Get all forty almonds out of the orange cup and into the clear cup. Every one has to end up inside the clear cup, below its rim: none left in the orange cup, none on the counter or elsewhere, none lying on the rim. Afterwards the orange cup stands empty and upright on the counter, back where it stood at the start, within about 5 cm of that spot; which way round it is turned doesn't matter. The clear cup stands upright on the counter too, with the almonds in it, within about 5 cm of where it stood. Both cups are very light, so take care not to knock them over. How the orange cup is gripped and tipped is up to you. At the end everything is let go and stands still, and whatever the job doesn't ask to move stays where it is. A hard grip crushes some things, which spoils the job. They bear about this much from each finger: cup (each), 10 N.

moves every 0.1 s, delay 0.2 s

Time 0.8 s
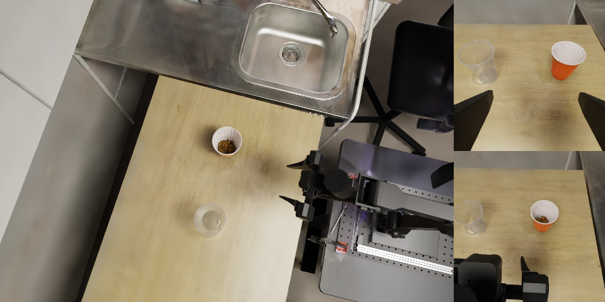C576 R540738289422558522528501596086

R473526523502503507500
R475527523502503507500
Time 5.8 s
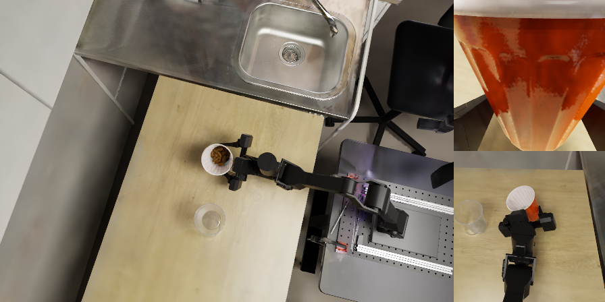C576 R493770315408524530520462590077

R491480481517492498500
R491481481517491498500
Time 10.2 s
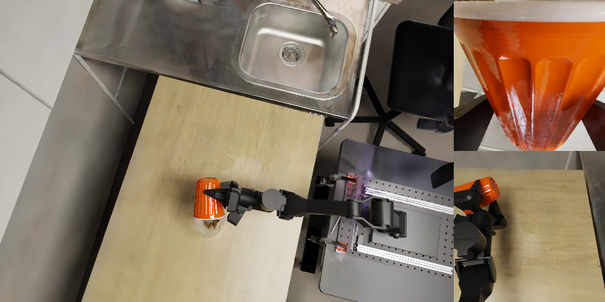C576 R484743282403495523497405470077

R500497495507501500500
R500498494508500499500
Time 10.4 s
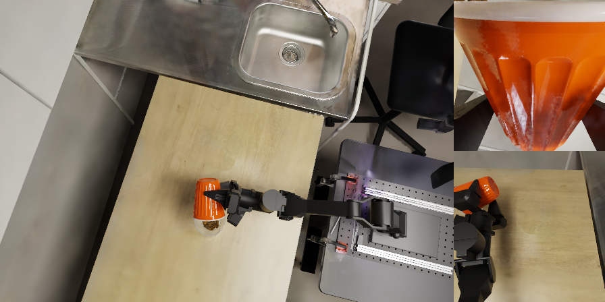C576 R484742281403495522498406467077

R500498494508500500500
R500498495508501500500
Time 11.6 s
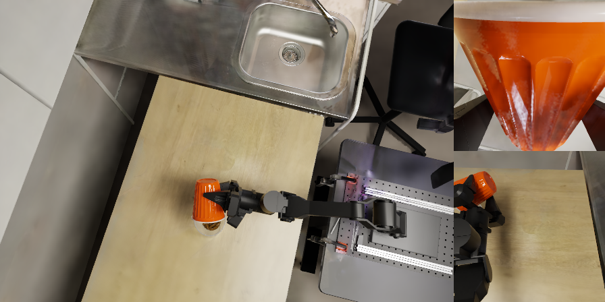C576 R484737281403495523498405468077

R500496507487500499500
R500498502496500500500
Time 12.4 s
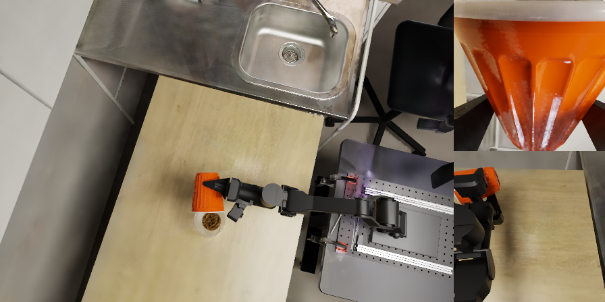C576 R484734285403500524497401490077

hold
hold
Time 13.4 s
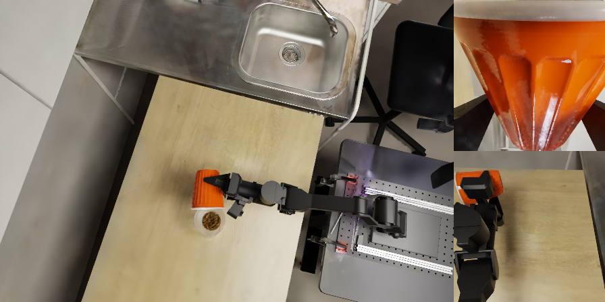C576 R484738288403502525498400501077

R502525521477503502500
R502527522475503503500
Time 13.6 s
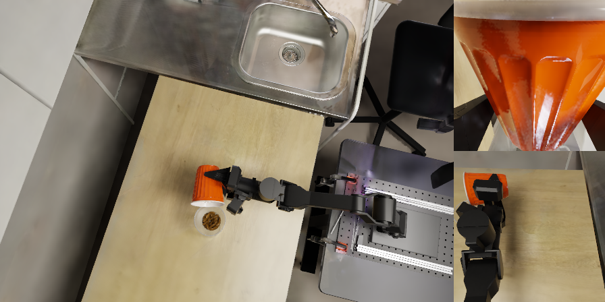C576 R485742292404504526500401514077

R504527525474504504500
R505531525473504504500
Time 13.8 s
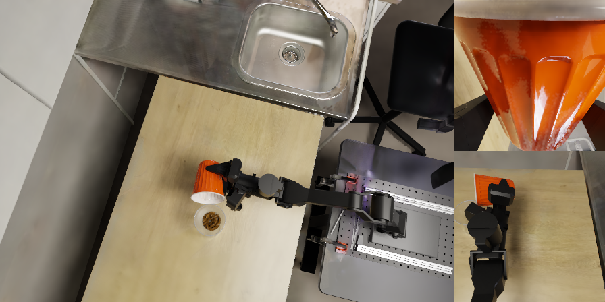C576 R485747297404507528502405530077

R506531525472505504500
R507532526471505504500
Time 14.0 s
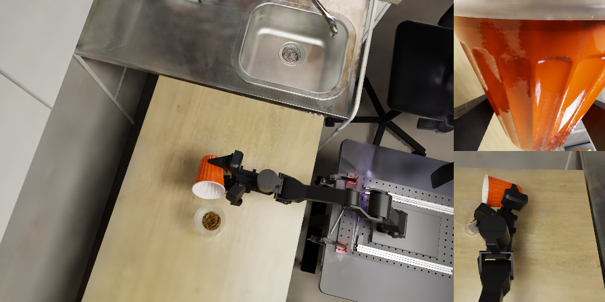C576 R486753302405509530506412547077

R508531525471506505500
R509530524471506506500
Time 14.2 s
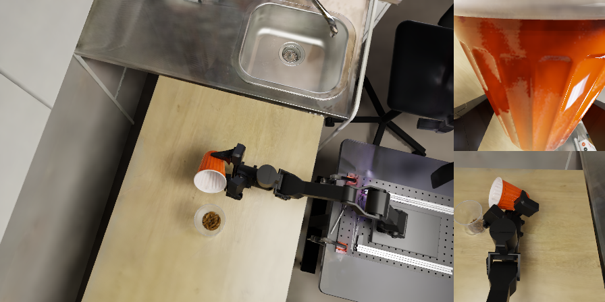C576 R488759307406512532511423563077

R510530524472506506500
R510529523473507506500
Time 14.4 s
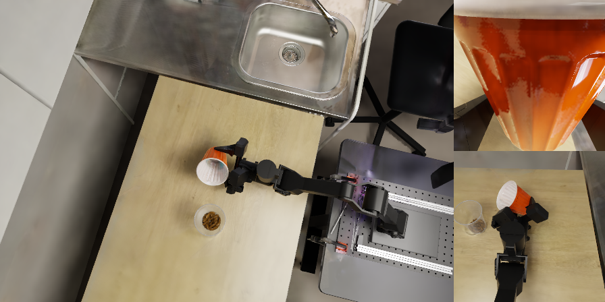C576 R490766313407515534517438576077

R511526522475507506500
R510525519476506506500
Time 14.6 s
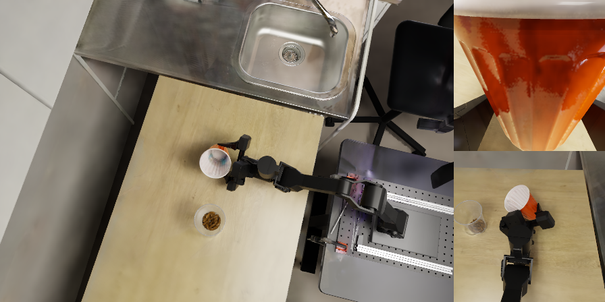C576 R492772317408518535524454585077

R510522516479506505500
R509520515481506505500
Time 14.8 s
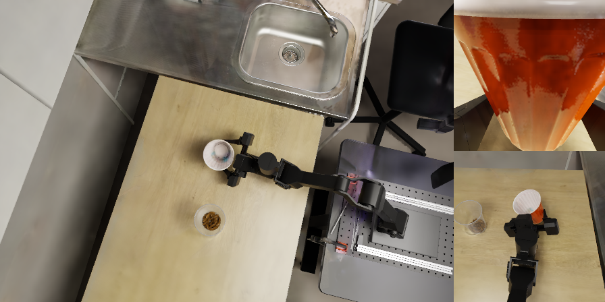C576 R495777321409520537530470590077

R508517513484505504500
R507514510487504504500
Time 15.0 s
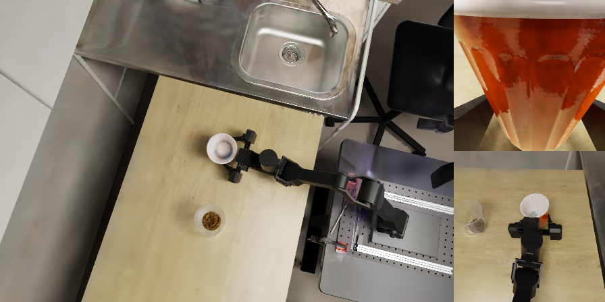C576 R497782324410522538536484592077

R506510508490503503500
R503506505494502501500
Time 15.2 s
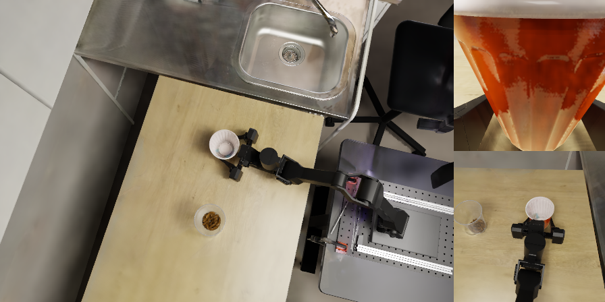C576 R498785327411524539539495592077

R501503502
hold
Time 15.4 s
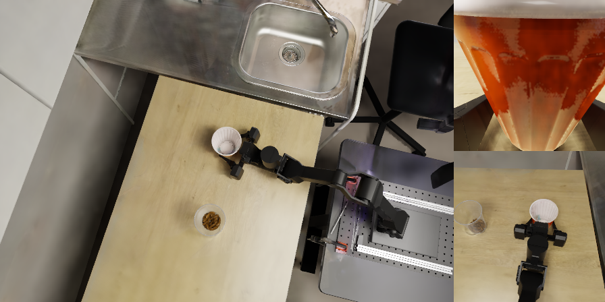C576 R500787328412525540541501591077

hold
hold
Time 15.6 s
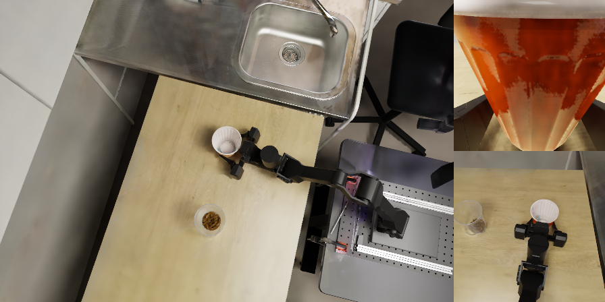C576 R500787328412525540542502591077

hold
R500502500
R500504500
R500504500500500500510
R500503500500500500510
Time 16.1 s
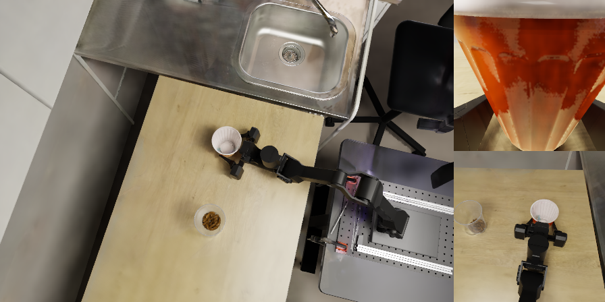C576 R500788328412525540542502591077

R501501500500500500506
hold
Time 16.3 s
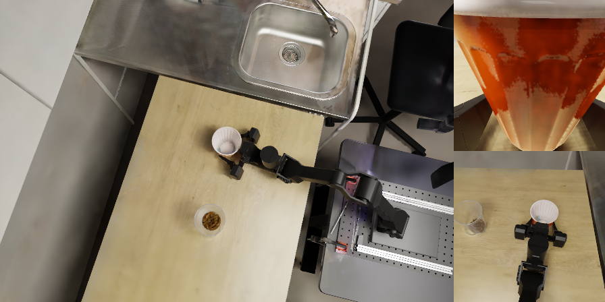C576 R500788328412525540542502591084

hold
hold
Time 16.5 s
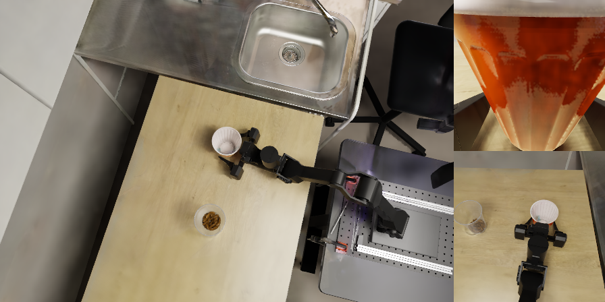C576 R500788328412525540542502591086

hold
hold
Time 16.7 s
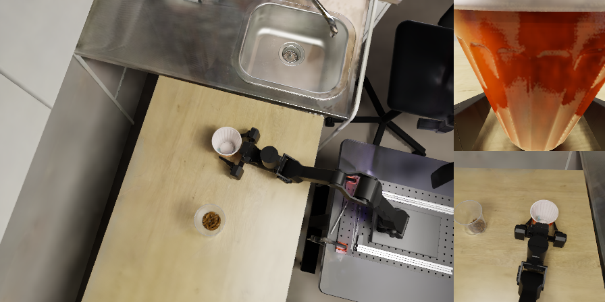C576 R500788328412525540542502591086

R510492495
R519486490
R530476486
R536470483
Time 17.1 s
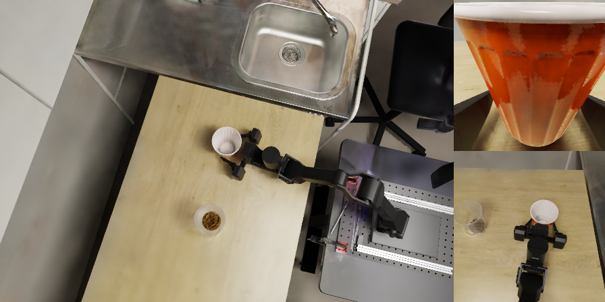C576 R502787327412525540542502591086

R532474484
R525477487
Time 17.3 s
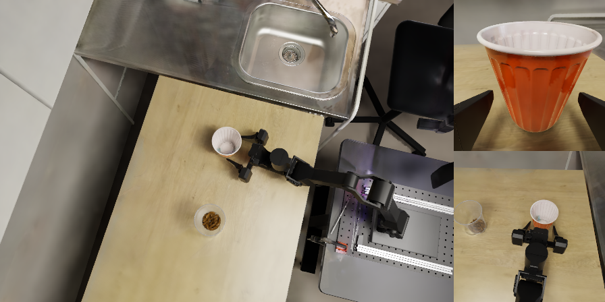C576 R508781324412525540542502591086

R513488494
R504496498
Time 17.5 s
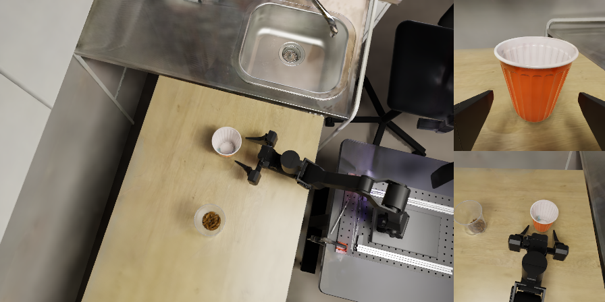C576 R514775321412525540542502591086

hold
hold
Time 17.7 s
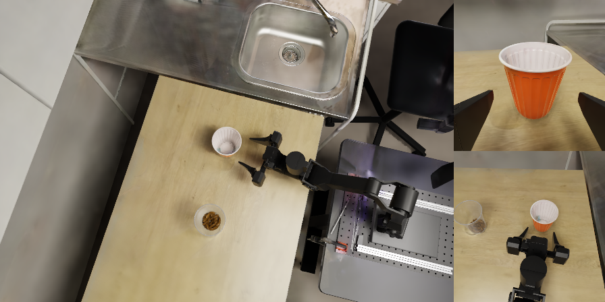C576 R517773320412525540542502591086

hold
hold
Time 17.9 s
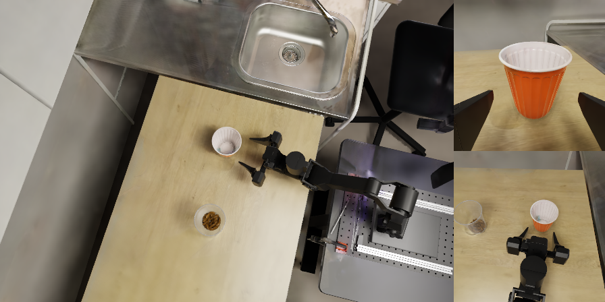C576 R517773320412525540542502591086

hold
hold
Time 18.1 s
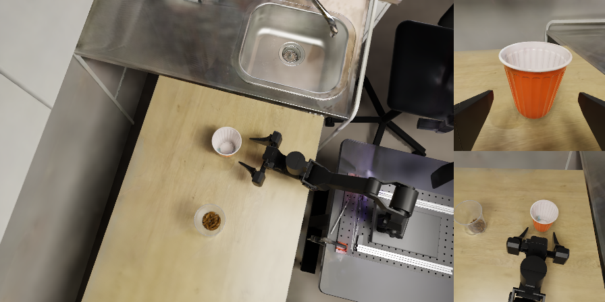C576 R517773320412525540542502591086

hold
hold
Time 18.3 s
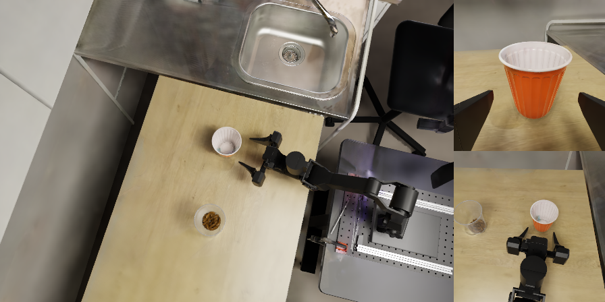C576 R517773320412525540542502591086

hold
hold
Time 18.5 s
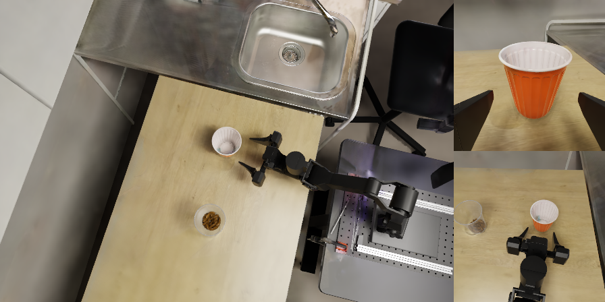C576 R517773320412525540542502591086

hold
hold
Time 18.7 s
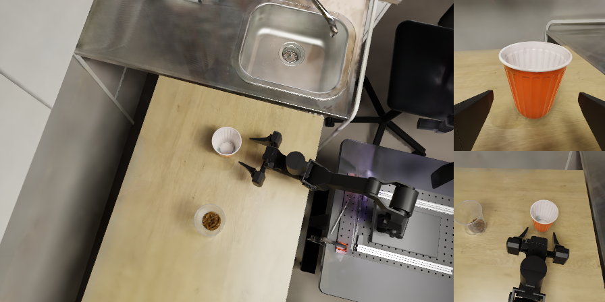C576 R517773320412525540542502591086

hold
hold
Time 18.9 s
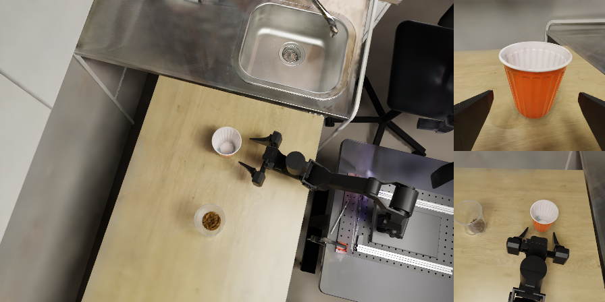C576 R517773320412525540542502591086

done
